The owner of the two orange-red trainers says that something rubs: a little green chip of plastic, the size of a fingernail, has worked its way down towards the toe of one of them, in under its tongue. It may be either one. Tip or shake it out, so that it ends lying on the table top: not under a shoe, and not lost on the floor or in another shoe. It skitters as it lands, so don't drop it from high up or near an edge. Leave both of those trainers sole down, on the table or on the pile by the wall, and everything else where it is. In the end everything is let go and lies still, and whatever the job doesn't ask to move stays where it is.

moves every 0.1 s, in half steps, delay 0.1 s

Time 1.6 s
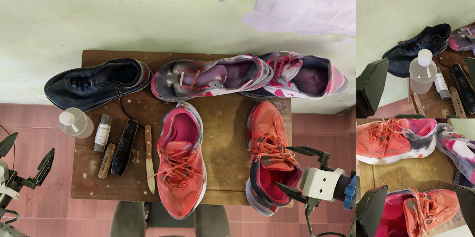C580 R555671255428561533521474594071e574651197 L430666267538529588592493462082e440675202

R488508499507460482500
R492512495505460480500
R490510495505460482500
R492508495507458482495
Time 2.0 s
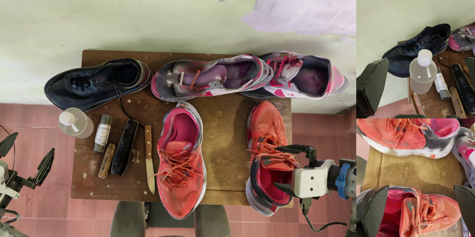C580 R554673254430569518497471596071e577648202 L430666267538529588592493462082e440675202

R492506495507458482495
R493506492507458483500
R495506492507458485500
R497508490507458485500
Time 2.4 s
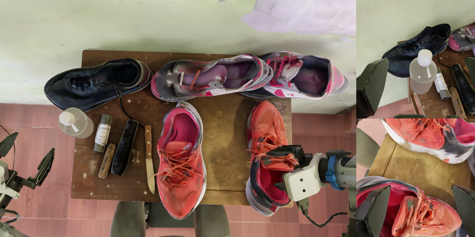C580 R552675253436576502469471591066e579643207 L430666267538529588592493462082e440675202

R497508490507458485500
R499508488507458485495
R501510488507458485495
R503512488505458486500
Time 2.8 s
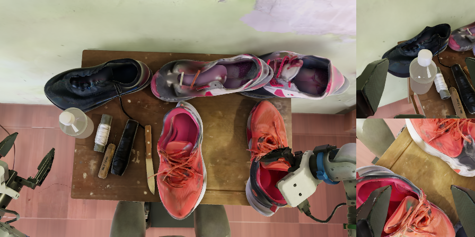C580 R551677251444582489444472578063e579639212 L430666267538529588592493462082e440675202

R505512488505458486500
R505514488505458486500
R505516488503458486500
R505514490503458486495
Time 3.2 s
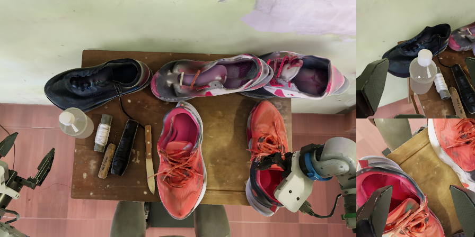C580 R551680248455586478424476560062e579636217 L430666267538529588592493462082e440675202

R507516487501458486495
R507516487499458486500
R507516489499456488500
R505518492497458488500
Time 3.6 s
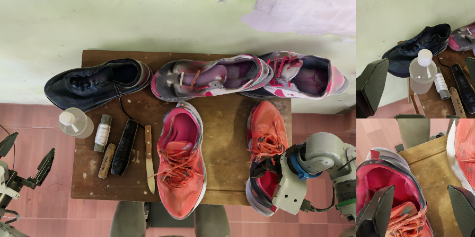C580 R551683246469590468409482537058e577635223 L430666267538529588592493462082e440675202

R505518492495458488500
R507518491493458486495
R508516493493458488495
R508512495495474492500
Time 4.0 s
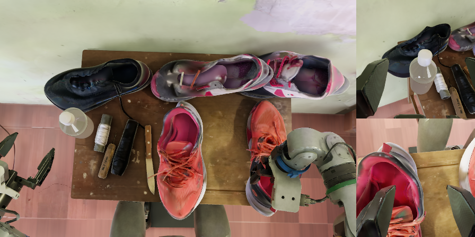C580 R551686244485590459401489511054e575634229 L430666267538529588592493462082e440675202

R506510498495476492500
R504508500495474490500
R502506504497474492500
R504506502495478492500
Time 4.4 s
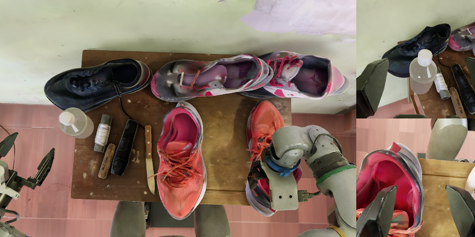C580 R552688243498588453400494494053e572635234 L430666267538529588592493462082e440675202

R502506502495478492500
R502506504495476492500
R504504504495482492500
R502504504495482492495
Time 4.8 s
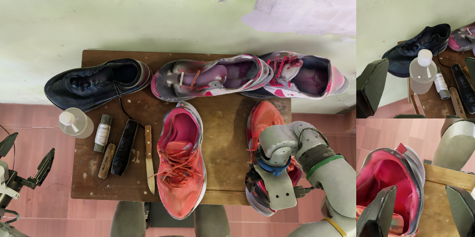C580 R552690242508586450402498480053e570635238 L430666267538529588592493462082e440675202

R502504504495480492495
R500506504493478492500
R502504506496484494500
R504504506495480492500
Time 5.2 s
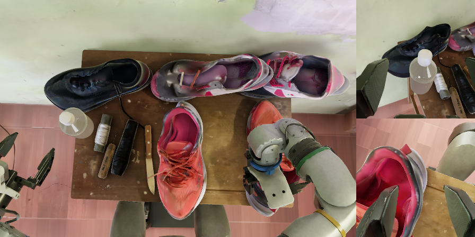C580 R552692241518583447405500468049e566635242 L430666267538529588592493462082e440675202

R504504506493474488500e468488530
R502502506493476490500e466486532
R512502505493474484500
R514502505491470483500
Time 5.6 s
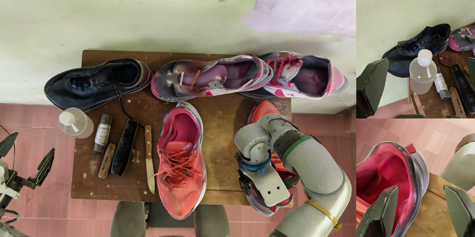C580 R552693241530579446411503454049e561635247 L430666267538529588592493462082e440675202

R509500509495476488500
R507496510500490494500
R503494510
R499496510
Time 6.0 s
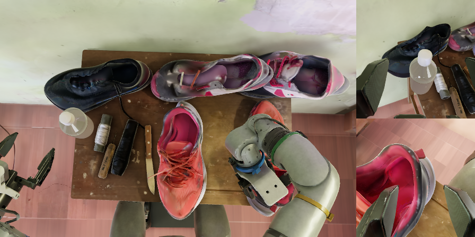C580 R554693241542574447418506443049e557636250 L430666267538529588592493462082e440675202

R497496510
R497496510
R497496508
R498498506
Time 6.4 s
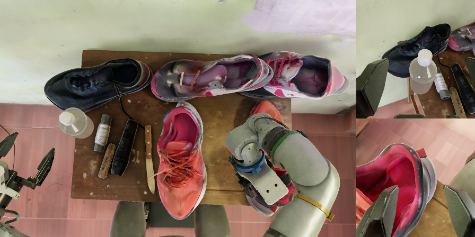C580 R553693241542574448418506444049e557635250 L430666267538529588592493462082e440675202

hold
hold
hold
hold
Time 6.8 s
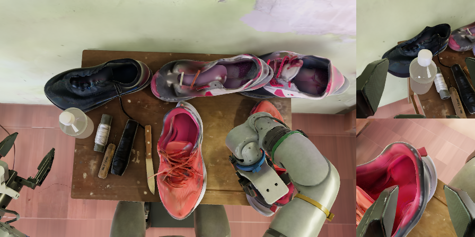C580 R553693242541575448417507444049e557635250 L430666267538529588592493462082e440675202

R502510496
R507520491
R513528489
R513530491500498500500
R510518497e496506500
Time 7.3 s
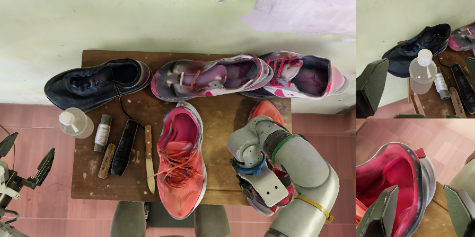C580 R554696240540574447417505444049e558638249 L430666267538529588592493462082e440675202

R508520497e494504502
R514524497
R515532489
R510528495
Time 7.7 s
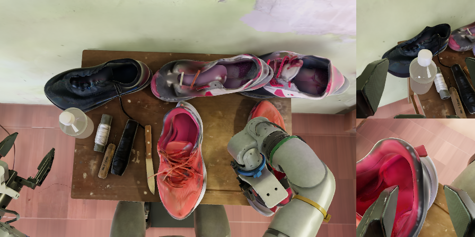C580 R555700239540575447417504444049e558641248 L430666267538529588592493462082e440675202

R510528495
R510530495
R510520497e496510498
R506510502502498498460e496498502
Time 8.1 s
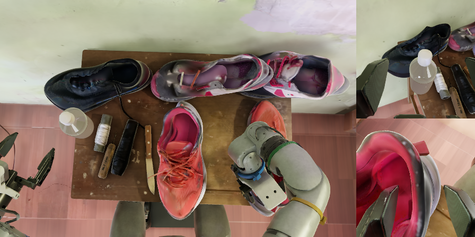C580 R555706237539575447417504444049e558645247 L430666267538529588592493462082e440675202

R508502501502496496460
R508502495500498496466
R508502499502498496483
R512502499502500496485
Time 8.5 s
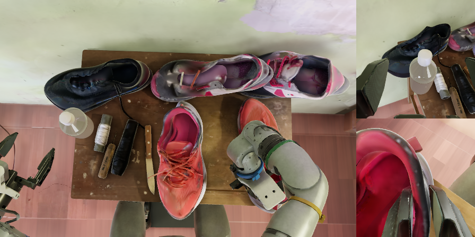C580 R555706238539575447417503444016e557645247 L430666267538529588592493462082e440675202

R512502499502500496485
R510502499502498496485
R510474493
R509446487
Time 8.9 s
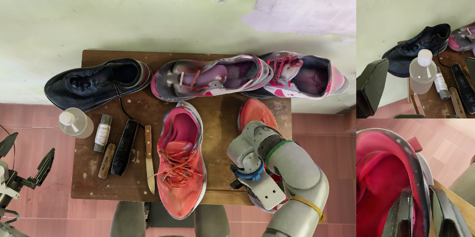C580 R556706238540575448418504443016e558643247 L430666267538529588592493462082e440675202

R500410476
R486394465494502504490
R490428469492502505490
R490470475490502505490
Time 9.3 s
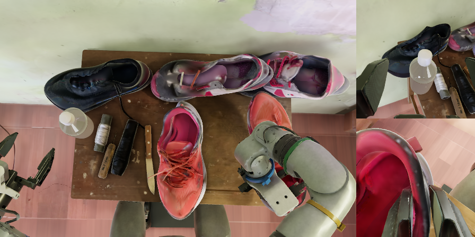C580 R558691237543576451418509443016e562631247 L430666267538529588592493462082e440675202

R491496485492500505490
R494496496
R492496497
R494496498
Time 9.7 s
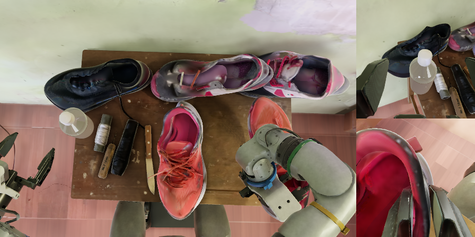C580 R558689234542575448418507443016e563628246 L430666267538529588592493462082e440675202

R494498500
hold
hold
hold
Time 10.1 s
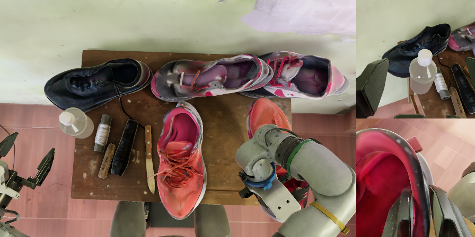C580 R557689234541575448418506443016e563628246 L430666267538529588592493462082e440675202

R499506492508502501490
R501512482516504501490
R504518476522504501490
R503520478524502502490
R499522492532500504490
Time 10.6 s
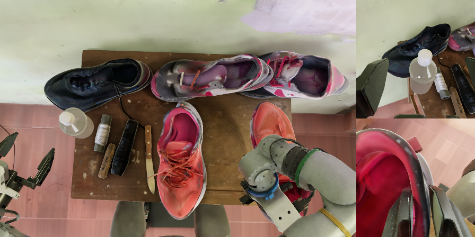C580 R557690230539579452416509447016e567627242 L430666267538529588592493462082e440675202

R498522506542498503490
R496520524542494503490
R492518533538492503490
R492516537534492504490
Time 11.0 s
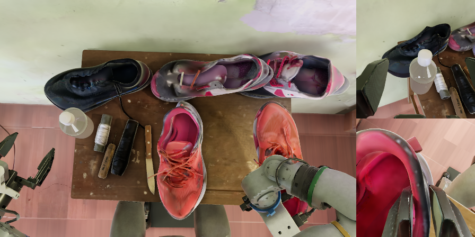C580 R557694231537588470416518449016e571627236 L430666267538529588592493462082e440675202

R494514536530496502490
R494512536528496502490
R492510537528496502490
R492510535524494502490
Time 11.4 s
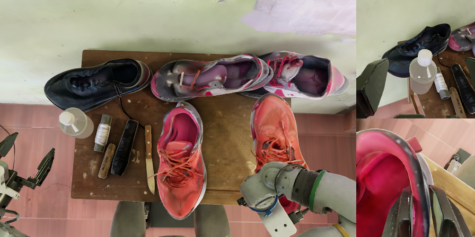C580 R556696236537592487417526450016e572627235 L430666267538529588592493462082e440675202

R494508536524496502490
R494508536524496502490
R492508537526496502490
R493506539526496502490
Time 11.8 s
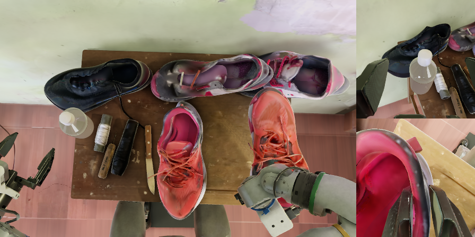C580 R555697242535594499418531452016e572628235 L430666267538529588592493462082e440675202

R494504528518496503490
R492504531520498503490
R490504533522498503490
R489504539526498504490
